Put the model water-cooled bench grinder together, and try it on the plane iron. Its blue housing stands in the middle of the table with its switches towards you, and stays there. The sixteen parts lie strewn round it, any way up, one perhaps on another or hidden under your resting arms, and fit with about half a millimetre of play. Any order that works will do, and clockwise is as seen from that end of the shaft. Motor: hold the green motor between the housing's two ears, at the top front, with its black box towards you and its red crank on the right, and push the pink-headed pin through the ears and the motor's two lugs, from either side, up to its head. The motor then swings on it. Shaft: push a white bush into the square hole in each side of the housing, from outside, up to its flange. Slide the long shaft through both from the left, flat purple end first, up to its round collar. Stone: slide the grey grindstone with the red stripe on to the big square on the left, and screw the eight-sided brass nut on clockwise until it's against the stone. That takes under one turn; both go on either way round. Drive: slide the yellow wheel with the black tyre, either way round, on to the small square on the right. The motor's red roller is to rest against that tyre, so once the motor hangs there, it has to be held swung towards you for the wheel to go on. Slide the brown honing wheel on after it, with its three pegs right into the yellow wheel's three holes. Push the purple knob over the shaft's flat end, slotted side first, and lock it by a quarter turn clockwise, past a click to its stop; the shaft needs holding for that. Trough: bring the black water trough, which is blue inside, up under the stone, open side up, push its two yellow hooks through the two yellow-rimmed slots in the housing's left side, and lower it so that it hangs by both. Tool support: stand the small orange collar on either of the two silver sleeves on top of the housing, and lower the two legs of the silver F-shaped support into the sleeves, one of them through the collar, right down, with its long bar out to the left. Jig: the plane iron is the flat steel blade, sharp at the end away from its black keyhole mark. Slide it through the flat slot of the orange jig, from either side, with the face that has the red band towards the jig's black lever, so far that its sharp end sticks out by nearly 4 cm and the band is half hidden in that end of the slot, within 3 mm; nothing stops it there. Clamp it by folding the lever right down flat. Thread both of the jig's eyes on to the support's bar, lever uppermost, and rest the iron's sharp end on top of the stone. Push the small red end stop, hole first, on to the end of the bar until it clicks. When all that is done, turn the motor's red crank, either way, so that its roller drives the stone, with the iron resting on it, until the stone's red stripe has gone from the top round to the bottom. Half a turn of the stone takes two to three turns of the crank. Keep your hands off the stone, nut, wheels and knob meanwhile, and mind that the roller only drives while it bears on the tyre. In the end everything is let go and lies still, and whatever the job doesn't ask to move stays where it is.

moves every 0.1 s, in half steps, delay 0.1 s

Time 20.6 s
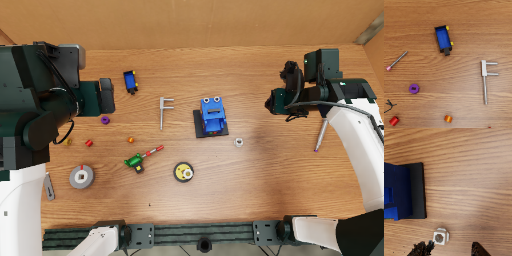C568 R560648326476590537597525504026 L443607316500571571600499501090

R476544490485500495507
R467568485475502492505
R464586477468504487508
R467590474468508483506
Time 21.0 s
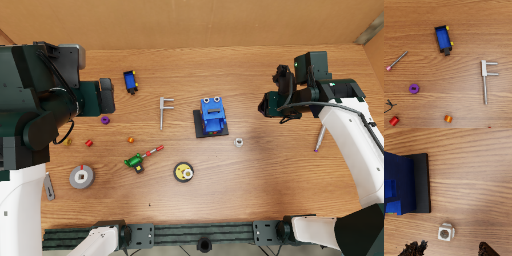C568 R556652325475591532597525505034 L443607316500571571600499501090

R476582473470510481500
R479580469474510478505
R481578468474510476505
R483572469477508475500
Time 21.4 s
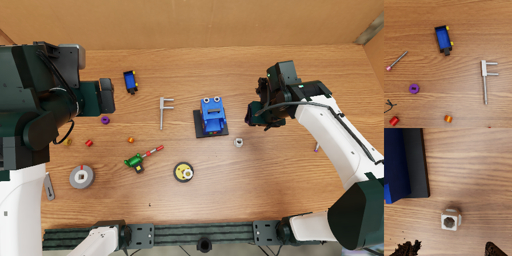C568 R549665320481597516598519501043 L443607316500571571600499501090

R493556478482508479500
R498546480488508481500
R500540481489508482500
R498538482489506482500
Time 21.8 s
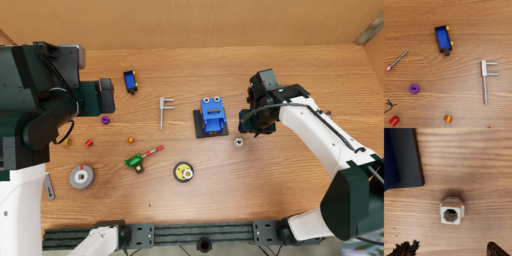C568 R546673316488599508599512498044 L443607316500571571600499501090

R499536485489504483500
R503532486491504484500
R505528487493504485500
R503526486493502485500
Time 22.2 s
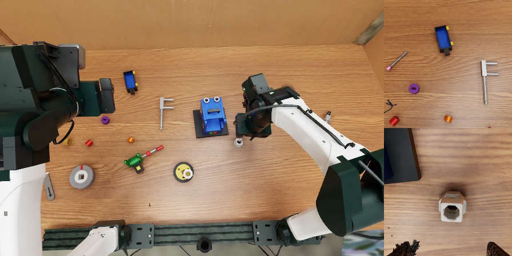C568 R545676313492600504600508497044 L443607316500571571600499501090

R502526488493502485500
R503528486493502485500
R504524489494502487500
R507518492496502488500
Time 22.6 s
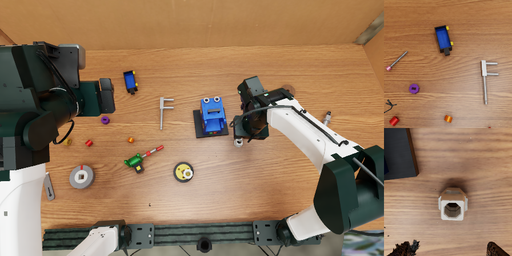C568 R544679312495600501600505497044 L443607316500571571600499501090

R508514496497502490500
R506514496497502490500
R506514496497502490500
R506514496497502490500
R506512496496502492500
